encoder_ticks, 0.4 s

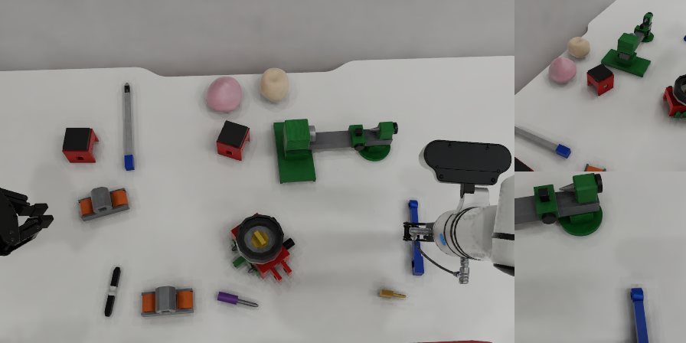R joints 39 86 -151 -94 33 64 83, 346 -226 61, 33 -5 -94, -11 -99 1, 24. L joints -13 -60 120 70 49 56 -92, 348 298 190, 32 -59 -74, -87 -49 1, 12. Camera 95 37 796, 45 -2 -90, -5 -100 0
2491,3026,328,974,2423,2773,2995,24,1898,1360,3418,2840,2610,2682,1005,12

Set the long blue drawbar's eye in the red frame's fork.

2496,3066,318,1083,2426,2709,2961,23,1898,1360,3418,2840,2610,2682,1005,12
